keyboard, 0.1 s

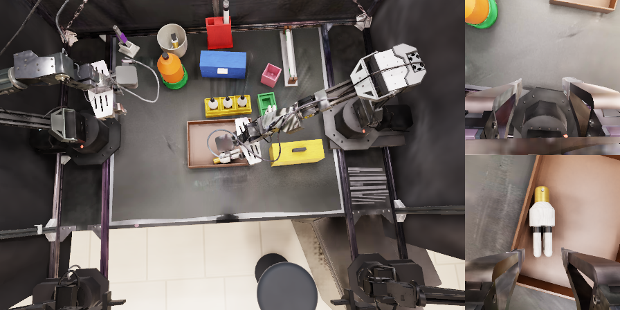R 18 941 199, -34 93 -11, -31 0 95, 40. L -321 767 302, 15 99 3, 21 0 -98, 47. Camera 1020, 0 98 19, 100 0 0

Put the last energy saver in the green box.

R> x1 L> x1
